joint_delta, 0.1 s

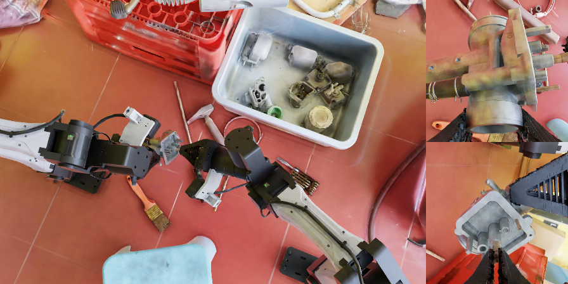R joints 62 85 49 5 -27 -113, 133 61 183, -4 89 -46, -16 45 88, 6. L joints -78 59 52 -59 -15 -70, 92 132 170, 34 -34 -88, -13 -94 31, 34. Camera -32 -74 1146, 21 9 -97, 38 -93 0

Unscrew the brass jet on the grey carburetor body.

R498499497504496508494 L498500500493497493466
